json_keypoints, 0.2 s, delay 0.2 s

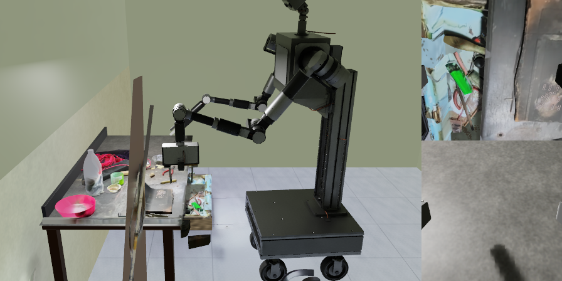R 716 -412 73, 74 0 -67, 0 -100 0, 82. L 666 402 126, 0 0 -100, 100 1 0, 82. Base. Camera 668 1981 881, -8 -94 -34, -100 8 0
{"right": {"points": [626.7, -411.6, 153.5, 715.8, -360.9, 72.9, 715.6, -462.9, 73.0]}, "left": {"points": [666.5, 401.3, 246.2, 717.0, 402.0, 126.0, 615.0, 401.1, 126.4]}, "base": [0.0, 0.0, 0.000]}

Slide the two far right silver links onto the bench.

{"right": {"points": [626.7, -411.7, 153.5, 715.8, -361.0, 72.9, 715.6, -463.0, 73.0]}, "left": {"points": [666.7, 401.4, 246.5, 717.2, 402.0, 126.3, 615.2, 401.2, 126.7]}, "base": [19.0, -3.4, -0.031]}
